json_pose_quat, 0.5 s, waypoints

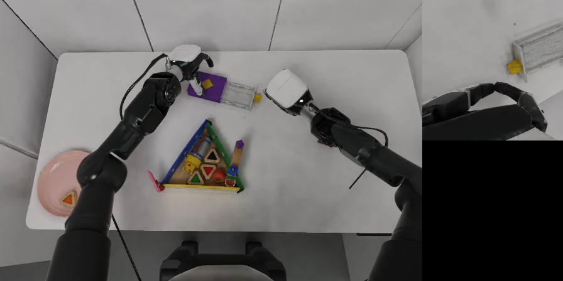R 546 -178 49, 33 0 -94, 59 78 21, 0, tips -8 145 164, -6 165 164, -14 119 104, -35 126 109, -55 129 107. L 605 26 73, -12 -36 -93, 95 -31 -1, 89, tips 4 95 177, 3 207 170, 10 120 106, 31 124 110, 49 127 105. Camera 150 -7 849, 32 2 -95, -2 -100 -3
{"right": {"position": [0.546, -0.178, 0.049], "rotation": [0.158, 0.325, 0.931, 0.055], "gripper": 0.000, "thumb": [-0.008, 0.145, 0.164], "index": [-0.006, 0.165, 0.164], "middle": [-0.014, 0.119, 0.104], "ring": [-0.035, 0.126, 0.109], "little": [-0.055, 0.129, 0.107]}, "left": {"position": [0.605, 0.026, 0.073], "rotation": [0.111, 0.793, 0.579, -0.158], "gripper": 0.089, "thumb": [0.004, 0.095, 0.177], "index": [0.003, 0.207, 0.170], "middle": [0.010, 0.120, 0.106], "ring": [0.031, 0.124, 0.110], "little": [0.049, 0.127, 0.105]}}

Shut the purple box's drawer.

{"right": {"position": [0.546, -0.180, 0.036], "rotation": [0.156, 0.326, 0.931, 0.055], "index": [-0.006, 0.165, 0.163]}, "left": {"position": [0.608, 0.024, 0.053], "rotation": [0.101, 0.794, 0.583, -0.141], "gripper": 0.096}}
